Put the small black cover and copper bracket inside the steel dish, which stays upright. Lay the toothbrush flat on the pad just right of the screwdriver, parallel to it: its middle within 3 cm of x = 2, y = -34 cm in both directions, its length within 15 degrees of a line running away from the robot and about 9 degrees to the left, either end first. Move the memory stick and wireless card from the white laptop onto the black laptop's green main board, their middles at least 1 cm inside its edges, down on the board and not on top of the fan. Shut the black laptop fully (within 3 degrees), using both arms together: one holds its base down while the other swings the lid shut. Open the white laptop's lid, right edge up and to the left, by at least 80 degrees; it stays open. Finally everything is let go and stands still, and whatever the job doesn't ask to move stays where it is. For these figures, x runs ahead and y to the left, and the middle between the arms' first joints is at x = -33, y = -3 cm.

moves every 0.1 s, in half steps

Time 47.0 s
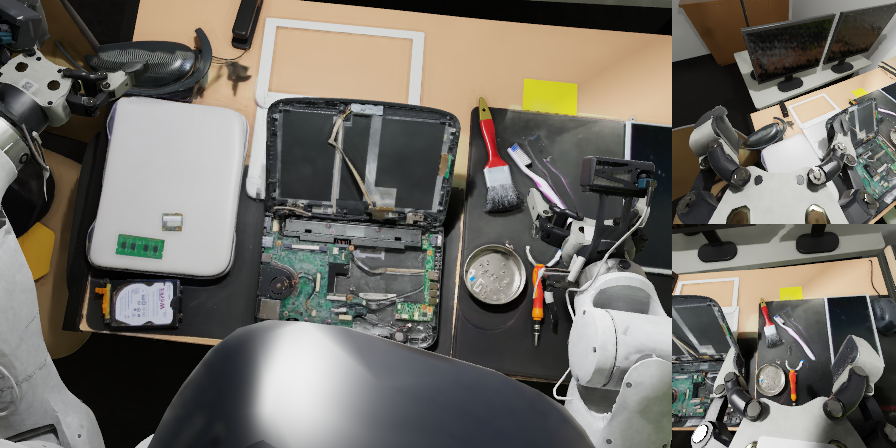C578 R575709302507558581599503489121e562703181 L436671339549527583586500450120e418699223

R501512504491494498460
R503526505483488496460
R507536511476484493460
R509542512472480492460
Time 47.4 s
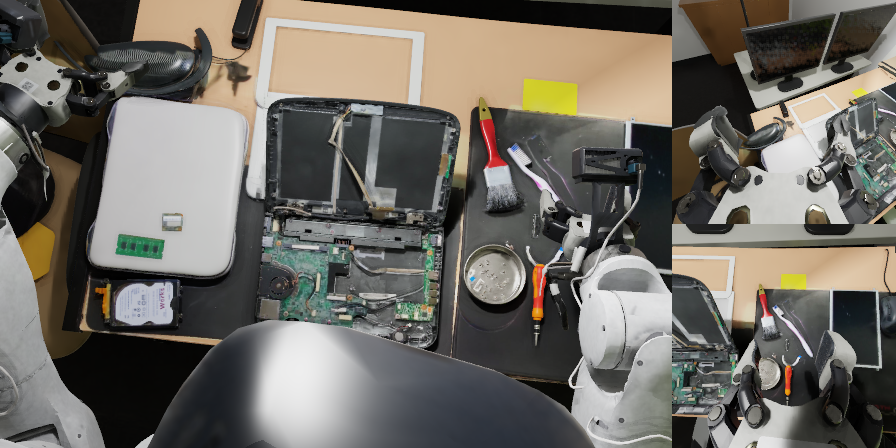C578 R575715303502569572600499499070e567702186 L436671339549527583586500450120e418699223

R509544514471478490460
R512544516471478490475
R507544515470478492491e559472554
R509544514469480490500e562466556
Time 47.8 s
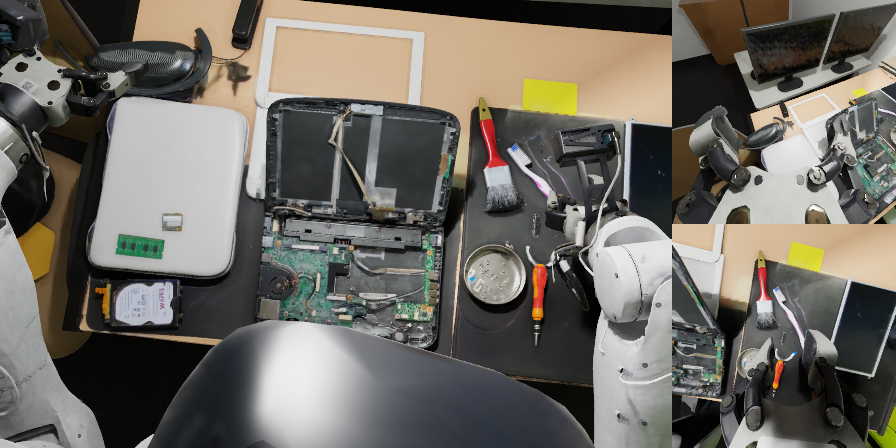C578 R576725305496583556599495515039e576698197 L436671339549527583586500450120e418699223

R513544513469480488500
R509544514469478490500
R509544514470478492500e535462564
R509544514470478492500e537456566
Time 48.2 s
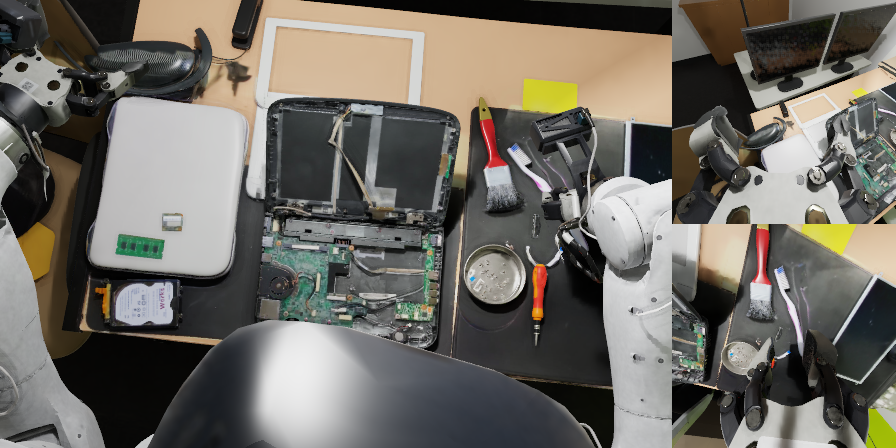C578 R578735308493593535594495532039e582692209 L436671339549527583586500450120e418699223

R517544513469478488500
R513540513471480490500
R504524509482488494500
R508520507484490493500
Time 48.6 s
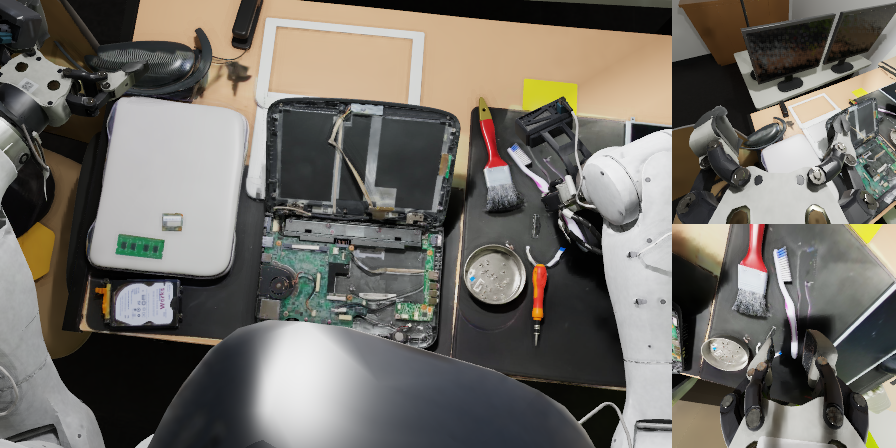C578 R580741309496598519590495543039e585685220 L436671339549527583586500450120e418699223

R505522505483488496500e509464541
R506520507485490495500e507466541
R508516508489492494500
R503510505493494497500
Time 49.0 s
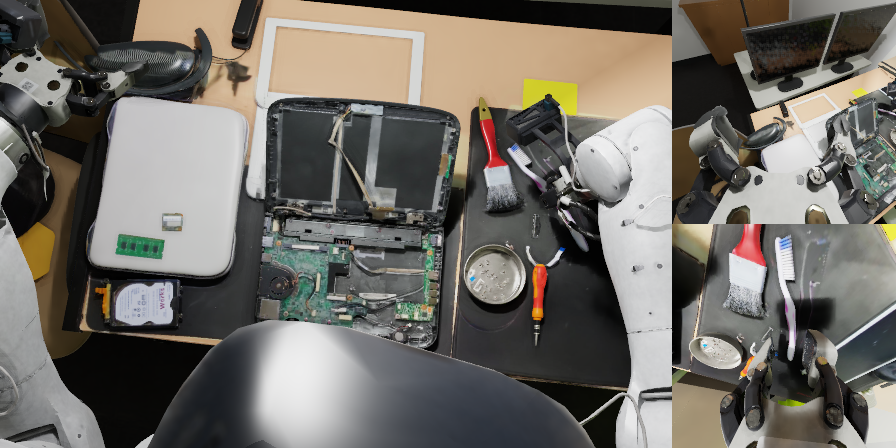C578 R580746310498600508586498551039e586679228 L436671339549527583586500450120e418699223

R501508504494496499500
R503512503491494498500e505472523
R501514504491494496500e505468530
R511510504490494494500
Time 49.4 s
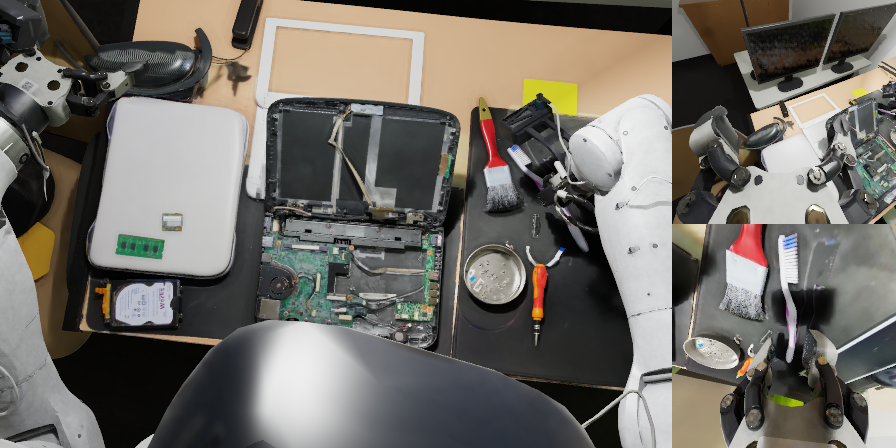C578 R581748311499600502584500554039e586675232 L436671339549527583586500450120e418699223

R505508503493496497500
hold
Re507490503
Re509492502
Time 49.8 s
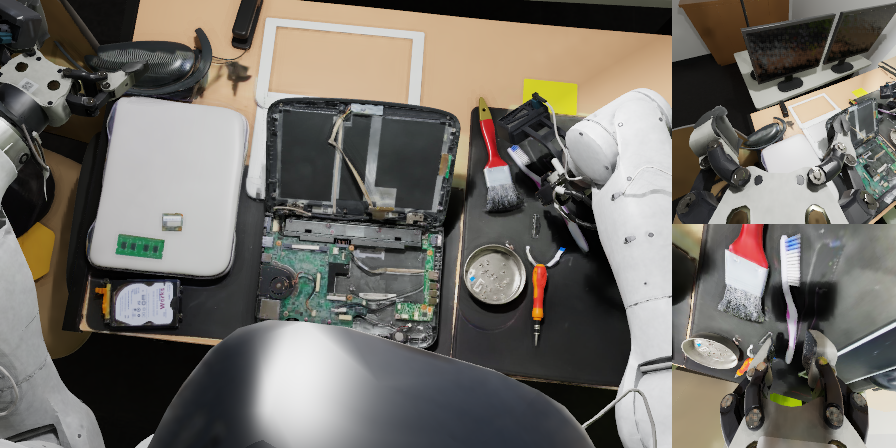C578 R580749311499600500583501555039e585674234 L436671339549527583586500450120e418699223

R506498501
hold
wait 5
R500510502
R499518504
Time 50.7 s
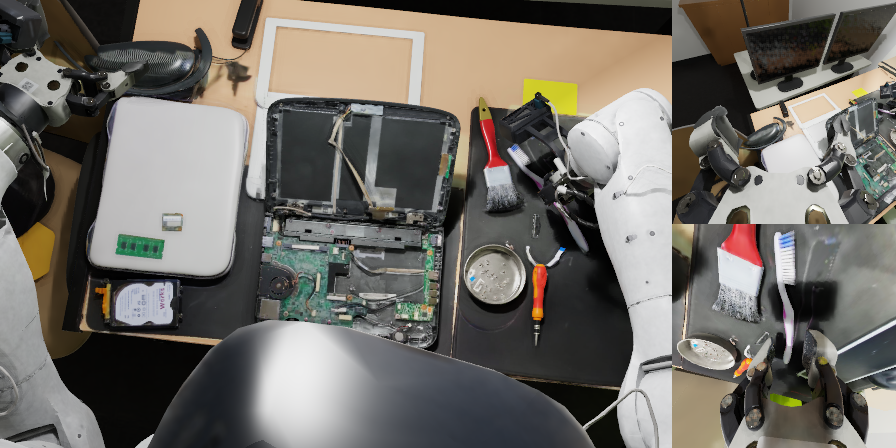C578 R581750311500600500584500555039e585673235 L436671339549527583586500450120e418699223

R495520503
R495516503
R497514503e504488507
R498514500e506486507
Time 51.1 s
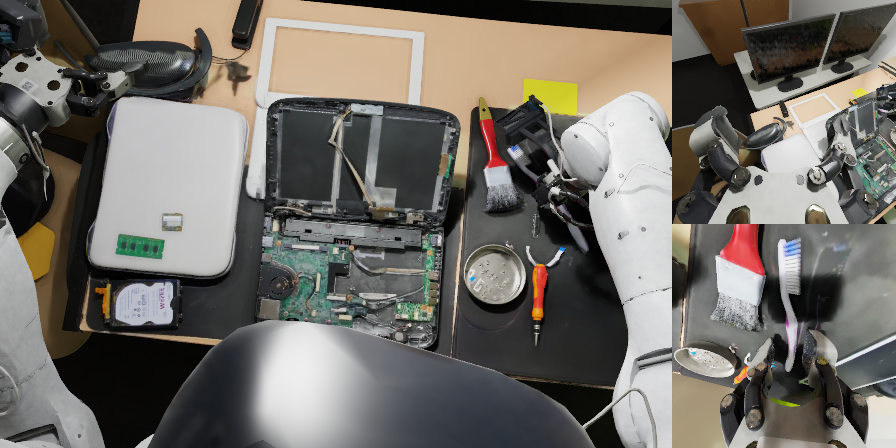C578 R580754312499600500583501555039e584672236 L436671339549527583586500450120e418699223

R506512501
R502514500
R496508501500500500461
R496502501500498500461
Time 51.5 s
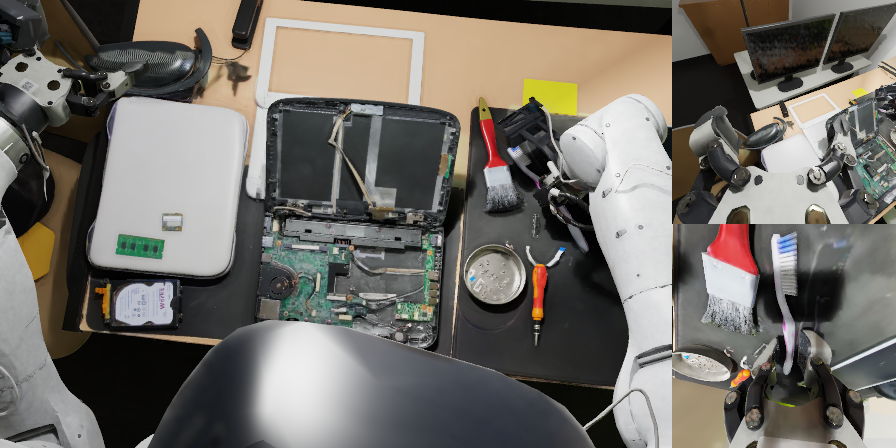C578 R581755312500600500584500555019e584672237 L436671339549527583586500450120e418699223

R498502500500498500475
R498502500500500500489
R498502500500500500489
R496502501500500500489
R496502501
R498502498
R498502498
hold
R498474498
R498446498
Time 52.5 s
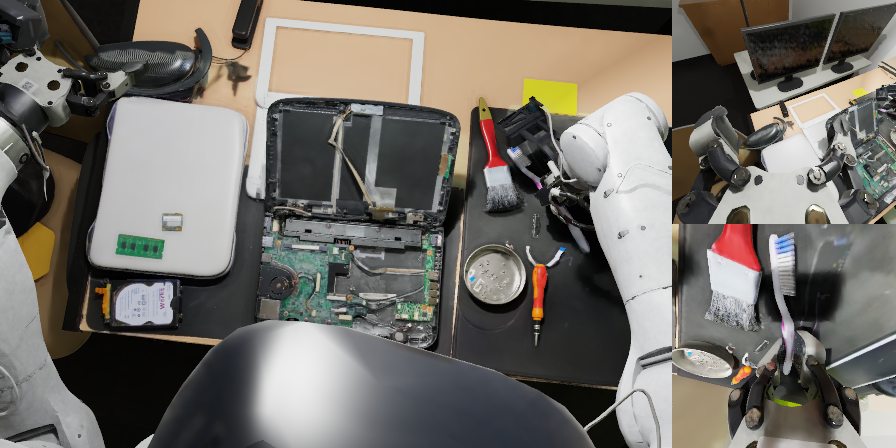C578 R581752311500600499584500555012e585671235 L436671339549527583586500450120e418699223

R503448475502512502490
R507464447502526502490
R506490454498516500490e547488463
R504500454500516500490e544482466
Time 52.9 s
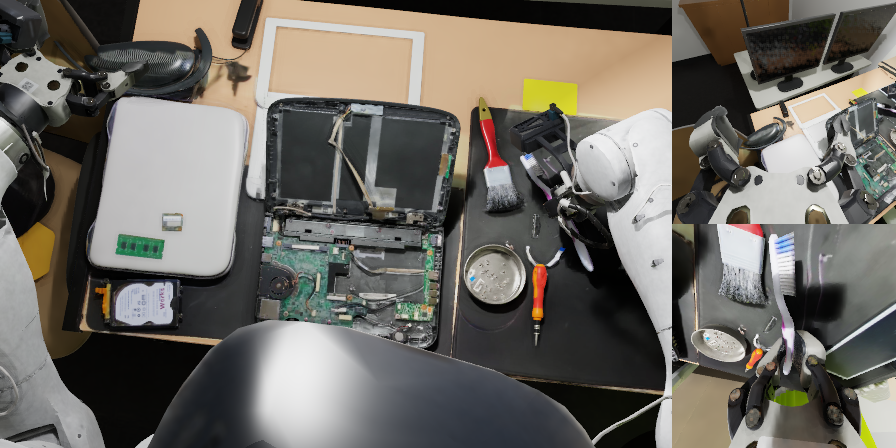C578 R582746304499600500590501543012e594671228 L436671339549527583586500450120e418699223

R512498442502526498490
R510500451500518500490
R503502448498518500490
R505500438498528500490e540482450
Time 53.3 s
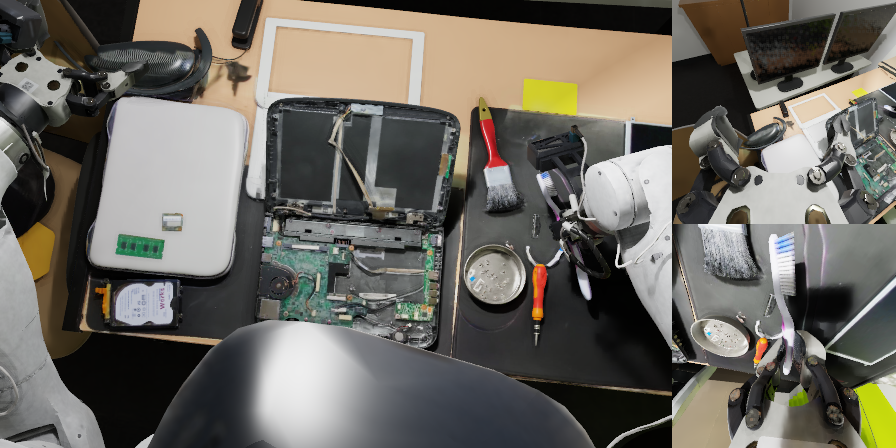C578 R583746295500600501596500529012e600670220 L436671339549527583586500450120e418699223

R505502448498518500490e535474464
R511502448500518498490
R509498441502528500490
R507502449500518502490
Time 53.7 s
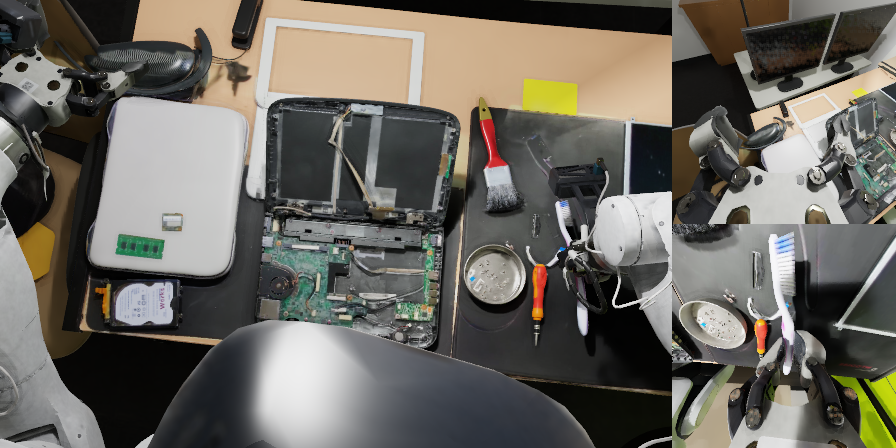C578 R585746283500600501599500510012e607666211 L436671339549527583586500450120e418699223

R503502450500518502490
R504500444500526500490e525474457
R505502450498520500490e523472466
R506510464498512500490
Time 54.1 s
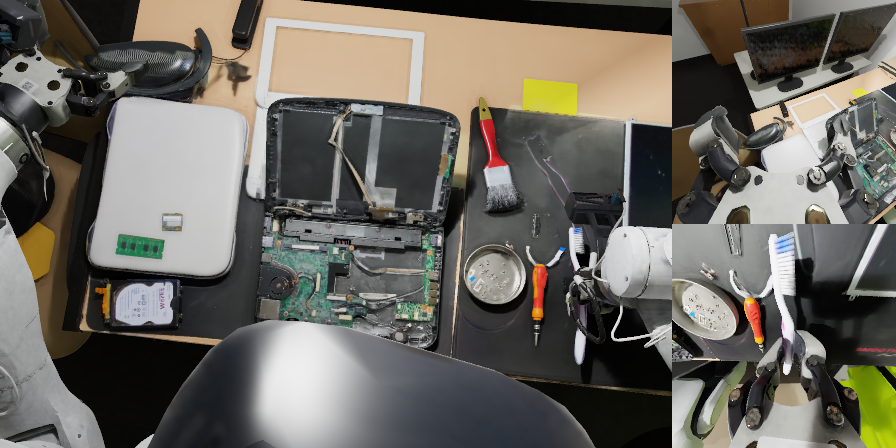C578 R587747273500600500600501495012e611662202 L436671339549527583586500450120e418699223

R504516472500512500490
R501522469500510500490
R498522482
R498520492
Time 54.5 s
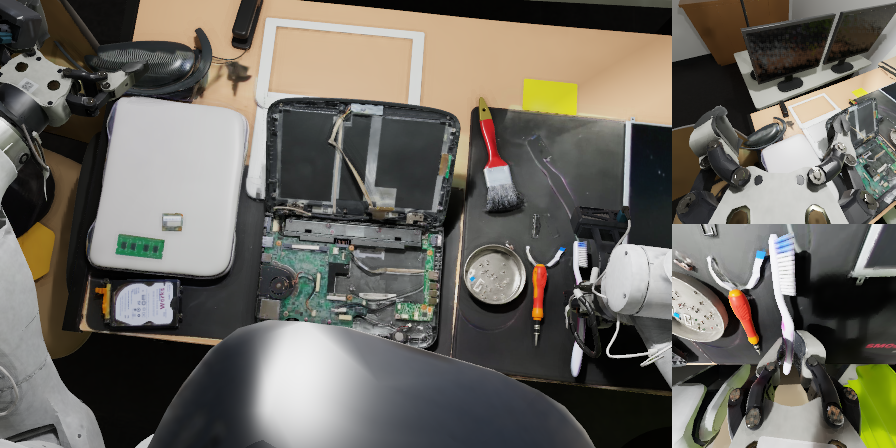C578 R587750269500600501599500489012e612662199 L436671339549527583586500450120e418699223

R498518498
R496516499
R496516499e500496508
R498516498e500496510
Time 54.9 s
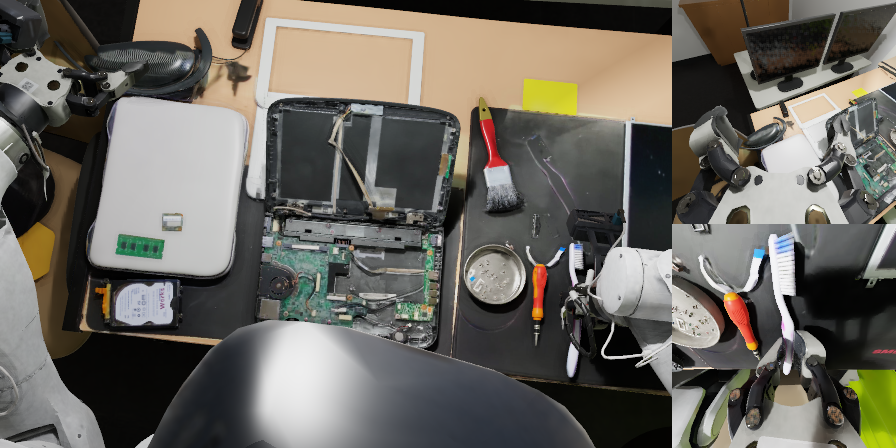C578 R587754268499600501599501489012e612662200 L436671339549527583586500450120e418699223

R500514500
R498508502
R496504501
R496502499
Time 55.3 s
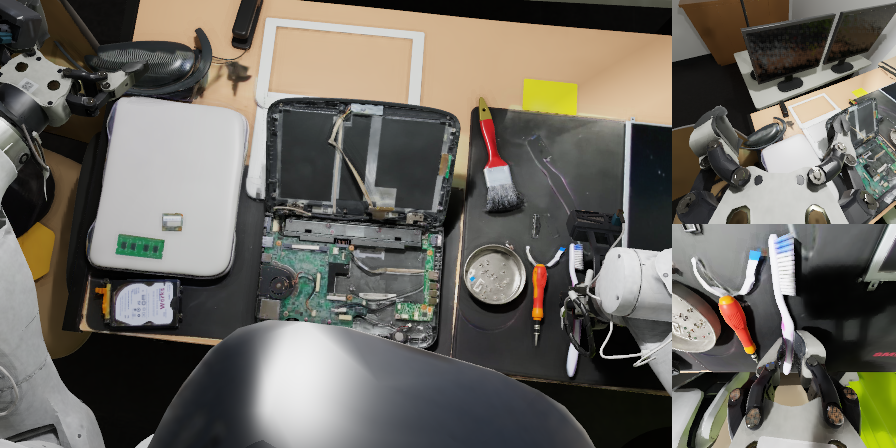C578 R587755269500600501599500489012e612662200 L436671339549527583586500450120e418699223

R496502499
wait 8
R500500498500500500519
R500500498500500500519
R502500500500500500515
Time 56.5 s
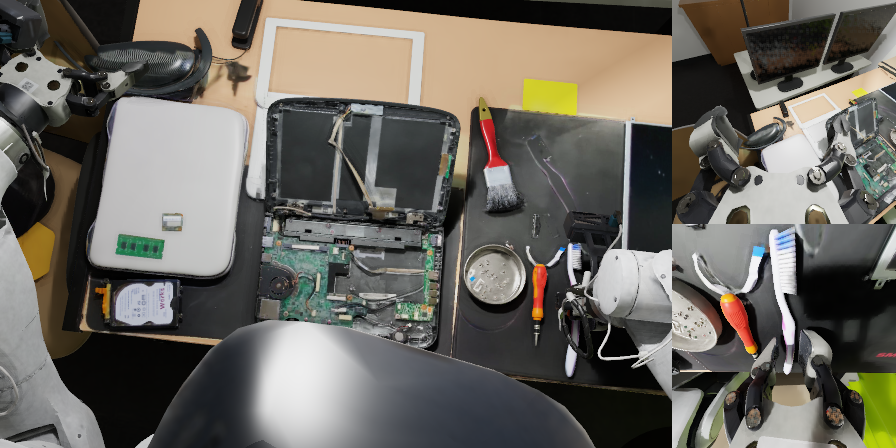C578 R587755268499600500599501489028e612662200 L436671339549527583586500450120e418699223

hold
R502498502
R502498502
R502498502
R503468503
R503440503
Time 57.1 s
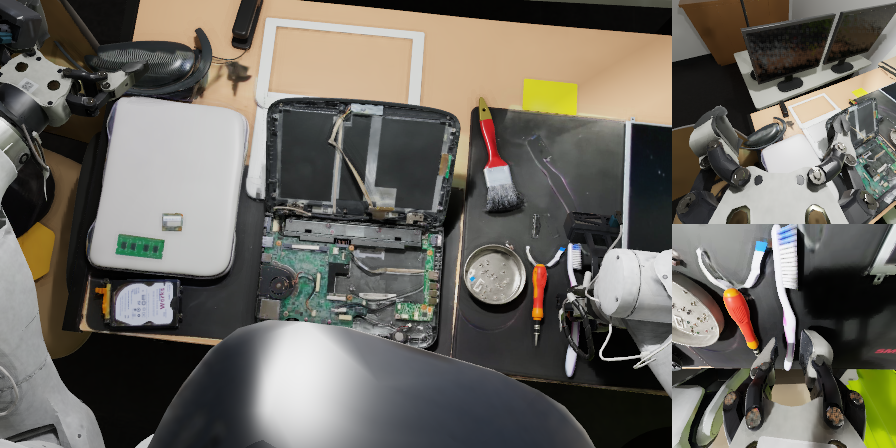C578 R586752268499600500599501490029e612662201 L436671339549527583586500450120e418699223

R497440531502502500496
R486456556
R483466561
R482480566502504500500
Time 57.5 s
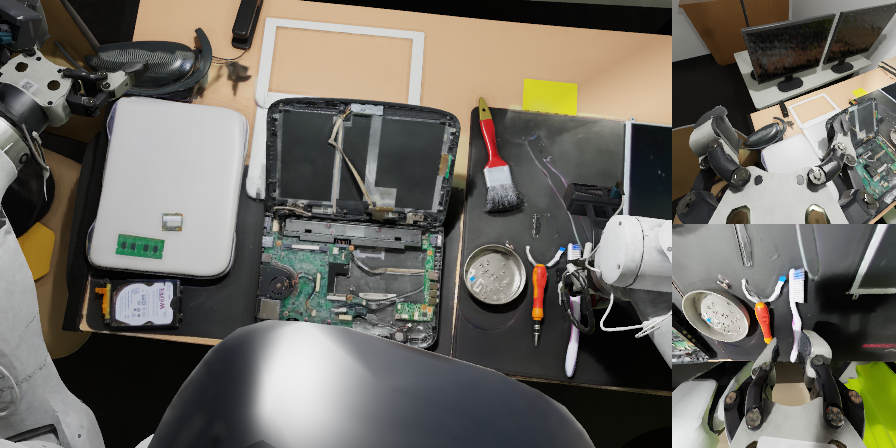C578 R583744277499600500599501489026e611661207 L436671339549527583586500450120e418699223

R481492570
R477498573e473498572
R480498568e472490570
R486496565502502498500
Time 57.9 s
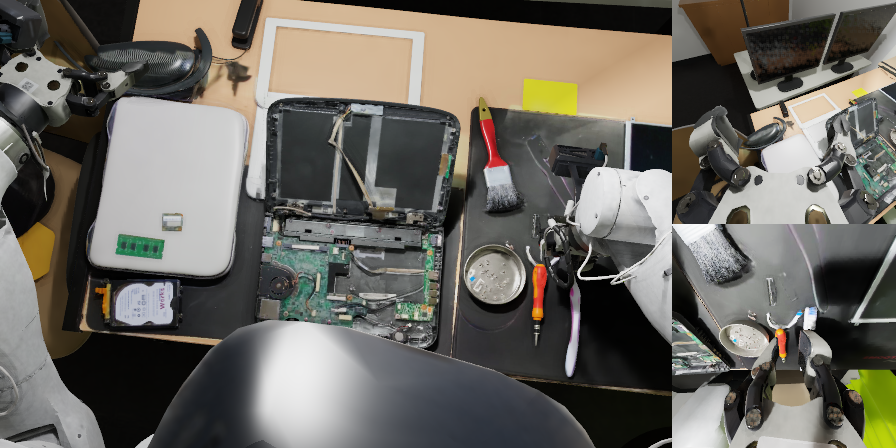C578 R578744290499600500599501487026e605662219 L436671339549527583586500450120e418699223

R487496554
R489498541
R494498530
R496506519e491486525
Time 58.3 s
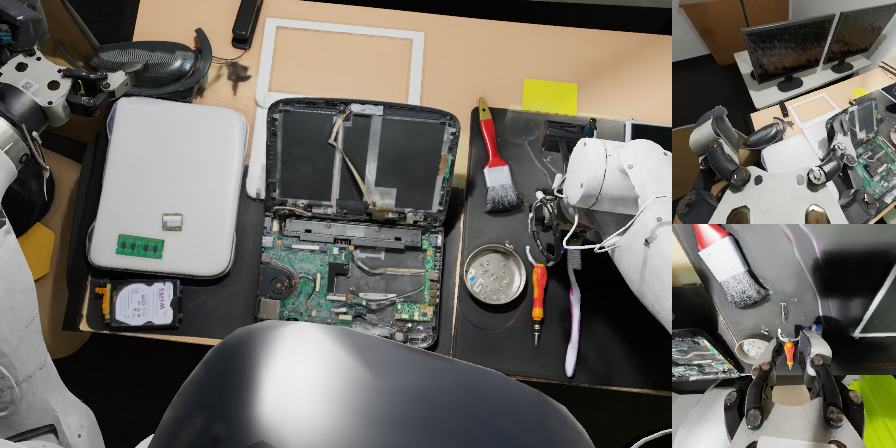C578 R576745297499600501599501487026e601662226 L436671339549527583586500450120e418699223

R501512512e494486520
R504510509
R502508510
R500510508
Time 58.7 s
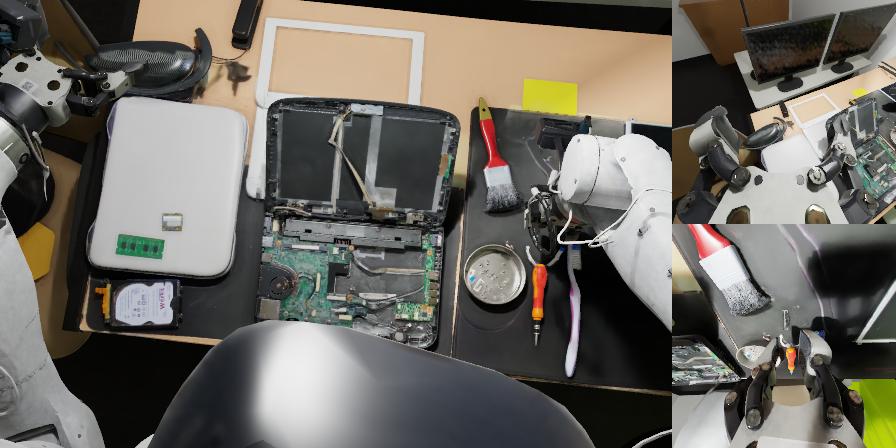C578 R576747299499600501599501487026e600661228 L436671339549527583586500450120e418699223

R499512506500502500500
R499512506
R501508504e496492511
Re500488508
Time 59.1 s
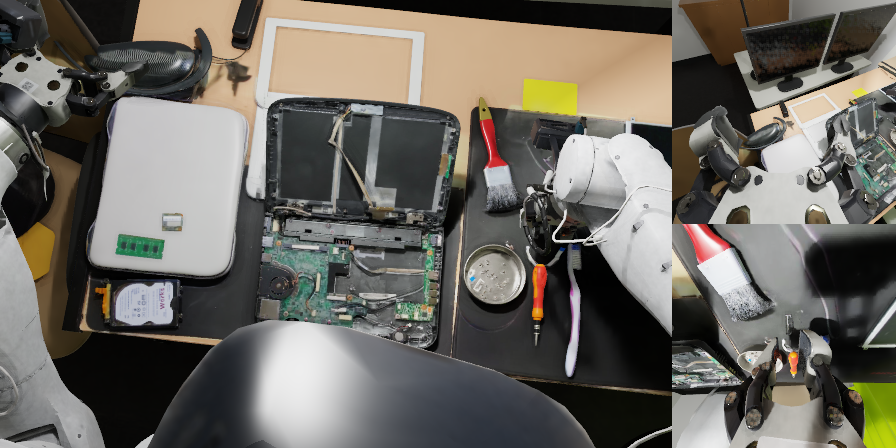C578 R575749299499600500599501486026e599661229 L436671339549527583586500450120e418699223

R507496503
R505496505
R505496503
R505496503
R505496503
R503498503
R503498503
R503498503
R502496502
R502496502
R502498502
R504498501
R504498501
R504498501
R504498501
R502498502
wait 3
R502506502
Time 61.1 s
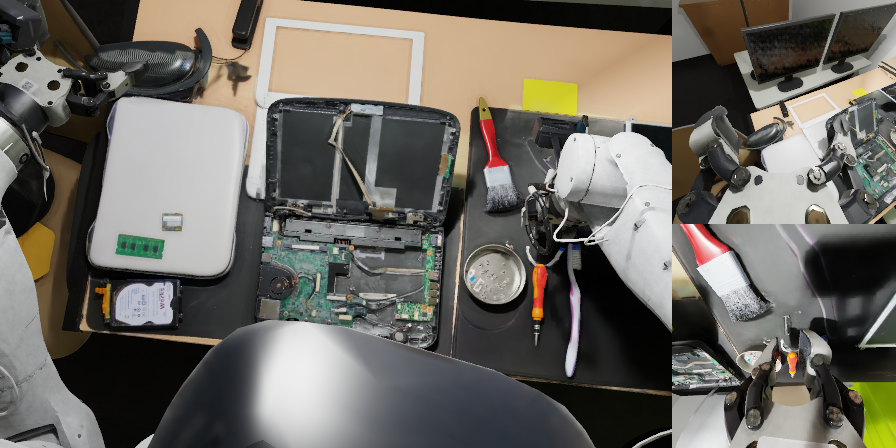C578 R575749300499600501599501486026e599660230 L436671339549527583586500450120e418699223

R502512502
R498512500
R496514499
R498516500
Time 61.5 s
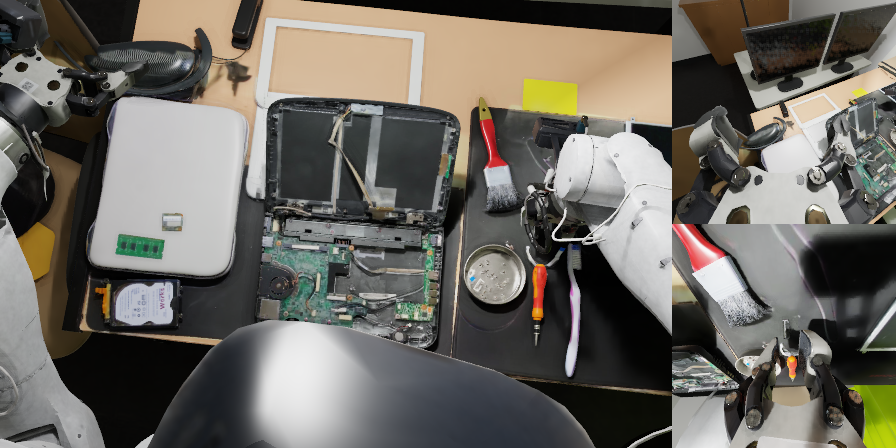C578 R576751301500600501599501486026e598661230 L436671339549527583586500450120e418699223

R500514498
R498514498
R498516498
R498514498
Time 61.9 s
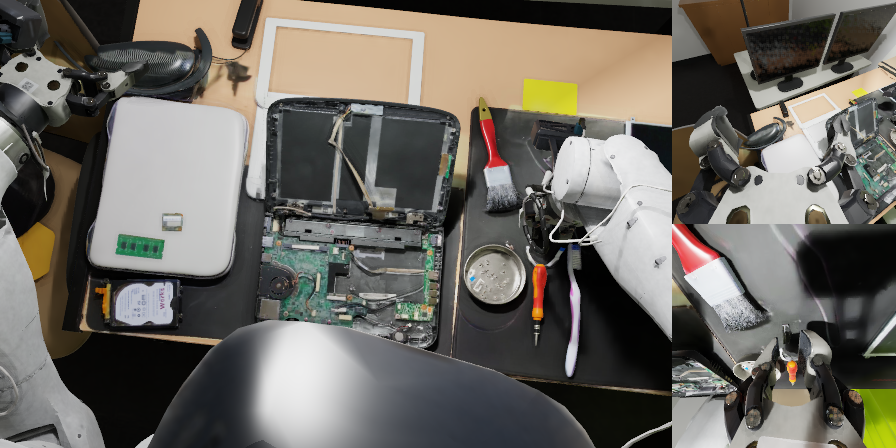C578 R576754301500600501599500486026e597662231 L436671339549527583586500450120e418699223

R498512498e495496507
R498512498e495496507
R500510500
R500508500
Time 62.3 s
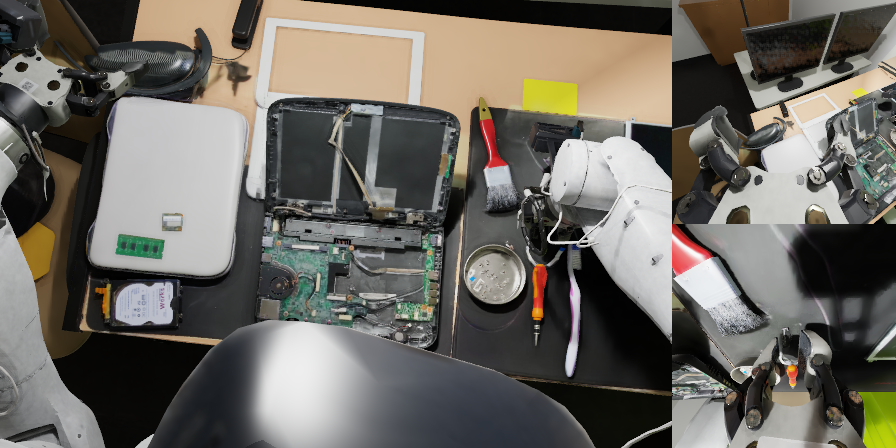C578 R576756301500600501599500486026e597662231 L436671339549527583586500450120e418699223

R498508498
R498508498
R496508499
R498508498
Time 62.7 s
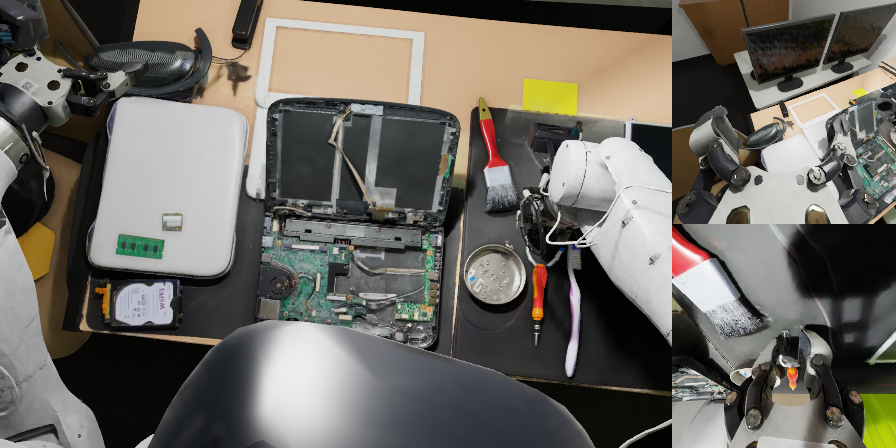C578 R576757301500600501599501486026e596662232 L436671339549527583586500450120e418699223

R500500500
hold
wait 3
R500498500
R500498500500500500474
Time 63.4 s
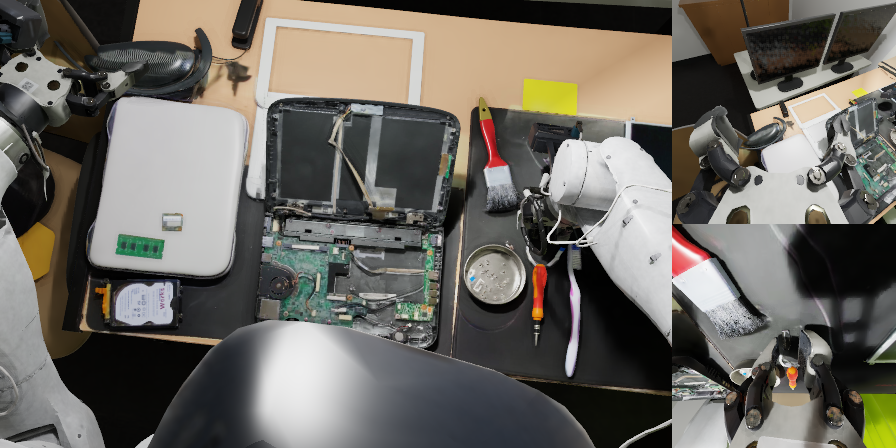C578 R576757301499600501599501486020e596662232 L436671339549527583586500450120e418699223

R500500500500500500474
R500500500500500500486
R500500500500500500491
R500500500500500500491
R500500500500500500491
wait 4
R498470500
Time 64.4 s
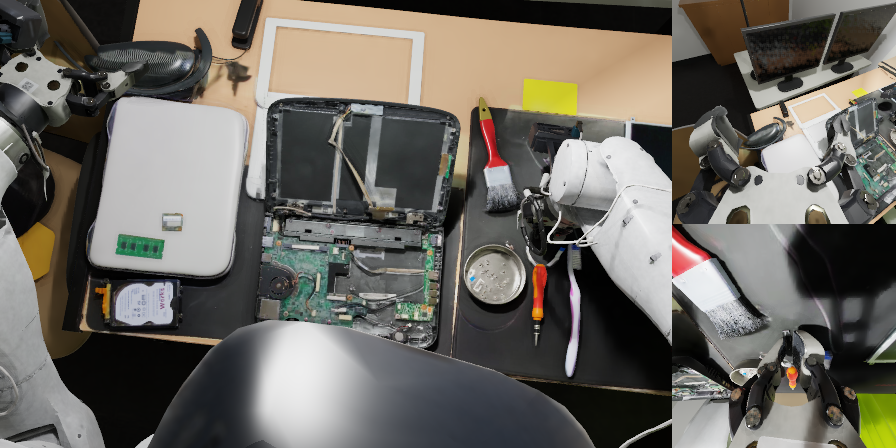C578 R576756300499600500599501486009e597662231 L436671339549527583586500450120e418699223

R498440500
R482440485
R466458465
R459472456
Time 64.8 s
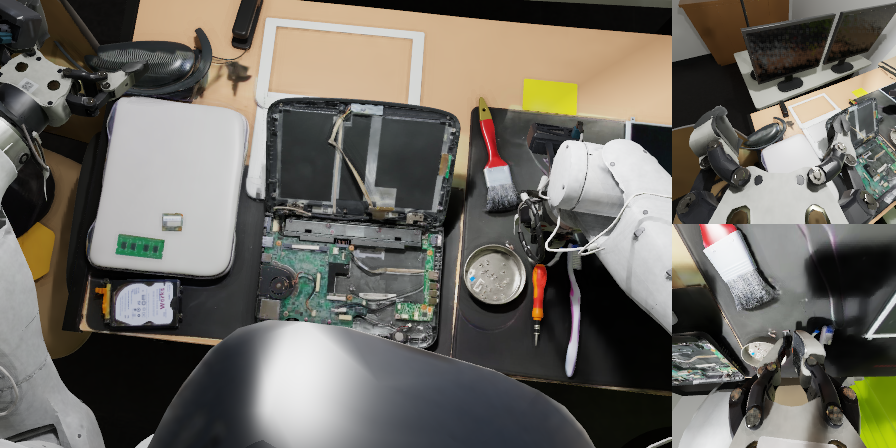C578 R572747297500600500599500485009e601658229 L436671339549527583586500450120e418699223

R457484454
R454494451
R451502447
R469504464
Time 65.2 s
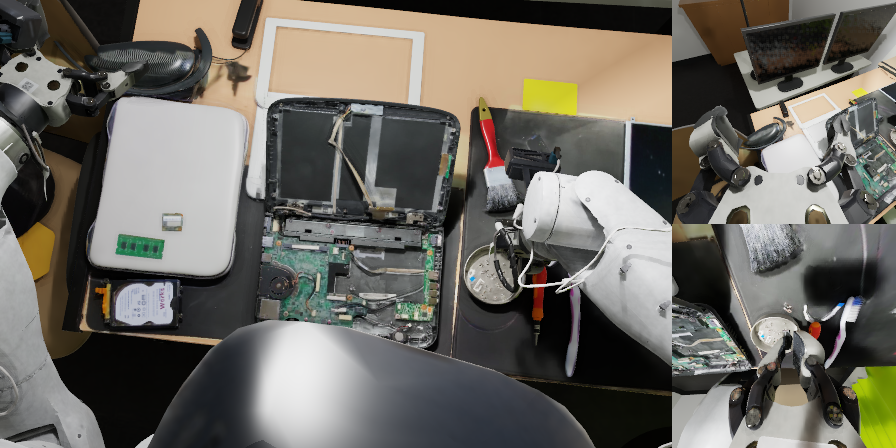C578 R563745287499600500599501486009e604658224 L436671339549527583586500450120e418699223

R478514474
R480522476
R477524472
R485516481
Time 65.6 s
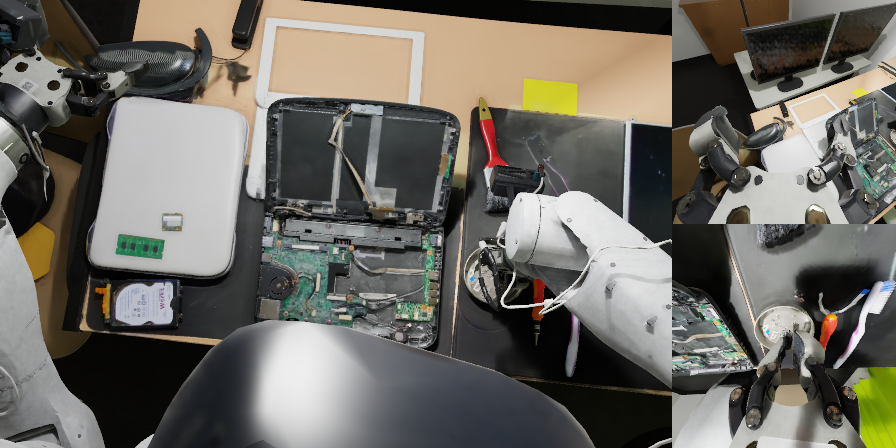C578 R559748282499600500599501486009e604661223 L436671339549527583586500450120e418699223

R494516491
R500520498
R500520500
R500518500
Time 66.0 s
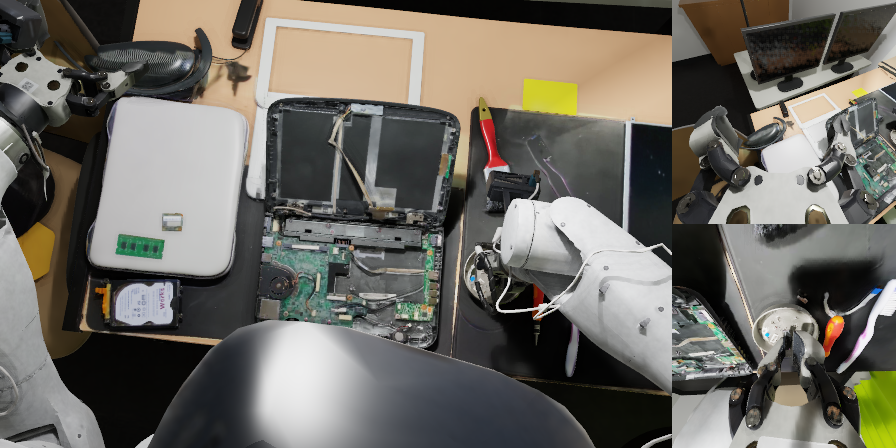C578 R558751281499600500599501486009e603662223 L436671339549527583586500450120e418699223

R500516500
R500516498
R498516498
R498512498
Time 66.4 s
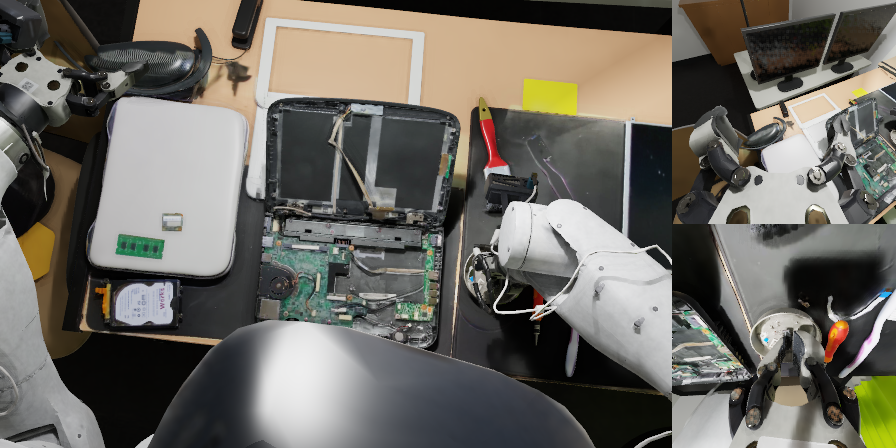C578 R558754281499600500599501486009e602663223 L436671339549527583586500450120e418699223

R500506500
hold
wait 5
R500500500500500500514
R500500500500500500510
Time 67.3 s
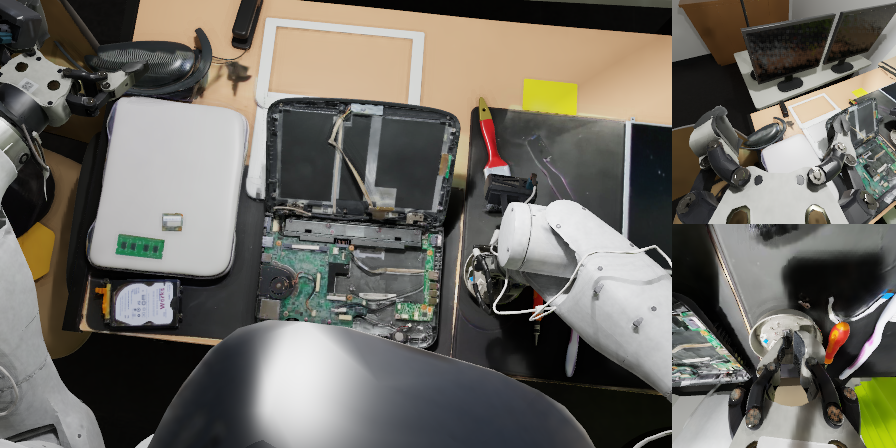C578 R558755281499600501599501486011e602664223 L436671339549527583586500450120e418699223

R500500500500500500507
hold
hold
hold
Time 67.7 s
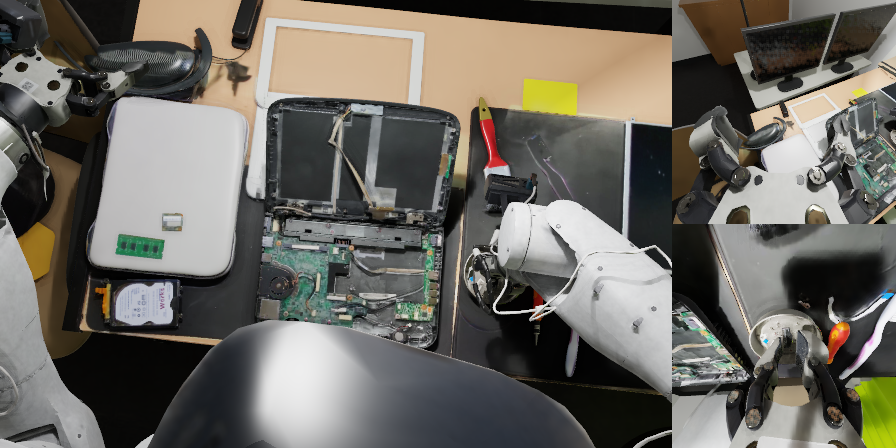C578 R558755281499600501599501486019e603663223 L436671339549527583586500450120e418699223

R500468500
R500436500
R505442511500484502492
R510468518501468506492
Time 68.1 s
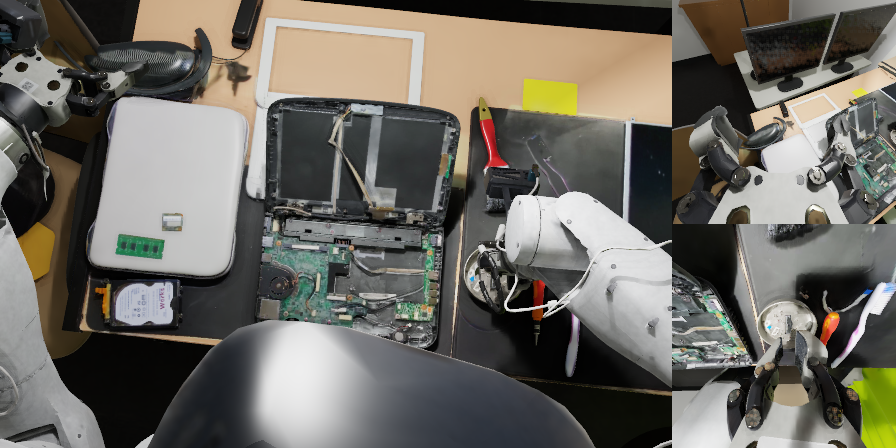C578 R558746282497600500600503495014e604659223 L436671339549527583586500450120e418699223

R516488517499464504495
R518496516497464505500
R514498517497464505500
R514498517497466505500
